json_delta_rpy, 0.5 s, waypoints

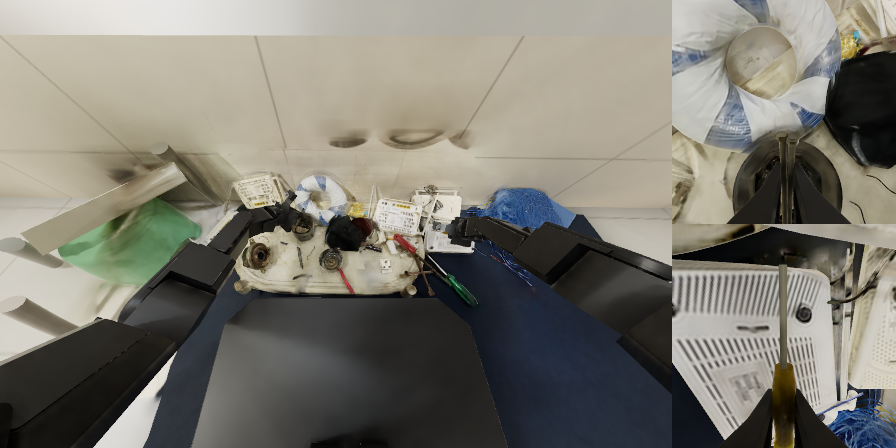R 573 -440 69, 38 -11 -92, 89 -23 40, 13. L 622 168 138, 54 -53 -65, -71 -71 -1, 8. Base. Camera 219 23 749, 51 1 -86, 0 -100 0

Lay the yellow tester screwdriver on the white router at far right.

{"right": {"position": {"x": 2.8, "y": 6.7, "z": -24.8}, "rotation": {"roll": 0.8, "pitch": -0.5, "yaw": 1.0}, "grip": 0.00}, "left": {"position": {"x": 6.3, "y": -4.4, "z": -34.4}, "rotation": {"roll": -0.7, "pitch": -0.3, "yaw": 0.2}, "grip": 0.00}}
